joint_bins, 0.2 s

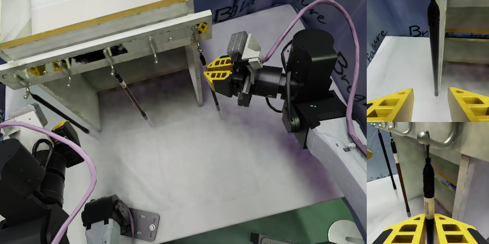R joints 20 88 59 13 -63 -14, 323 44 266, 11 99 -13, 99 -11 -2, 7. L joints 28 23 48 -54 -7 -1, 153 333 259, 72 51 -48, 56 -83 -4, 32. Camera 60 -6 719, 31 17 -93, 20 -97 -11

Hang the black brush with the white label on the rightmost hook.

128 128 126 132 128 130 0 128 128 128 128 128 128 86
